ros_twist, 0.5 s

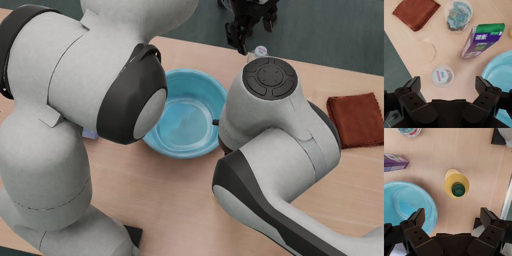R 203 -9 291, -1 7 -100, -99 -11 0, 85. L 533 -22 233, -18 -34 -92, -84 54 -3, 85. Camera -59 11 1061, 37 8 -92, 21 -98 0

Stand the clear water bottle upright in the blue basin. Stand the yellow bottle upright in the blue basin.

right_twist: {linear: {x: -0.005, y: -0.009, z: -0.018}, angular: {x: -0.01, y: 0.00, z: 0.02}}
right_gripper: {position: 0.085}
left_twist: {linear: {x: 0.005, y: -0.019, z: -0.019}, angular: {x: -0.01, y: 0.00, z: 0.00}}
left_gripper: {position: 0.085}
